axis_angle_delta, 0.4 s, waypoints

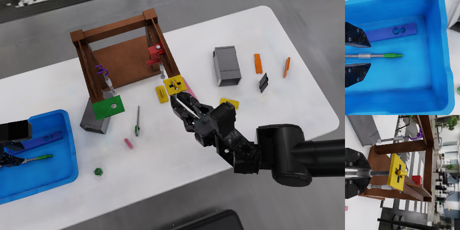R 488 -84 197, 89 34 -30, 36 -93 0, 13. L 512 403 96, 2 1 -100, -99 13 -2, 27. Camera 227 17 817, 33 -11 -94, -32 -95 0

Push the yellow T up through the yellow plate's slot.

right position: 0.2 -0.5 0.0; rotation: -0.02 0.01 1.00 17.6; gripper: 0.0
left position: 0.0 0.0 0.0; rotation: 0.06 0.15 0.99 0.1; gripper: 2.8
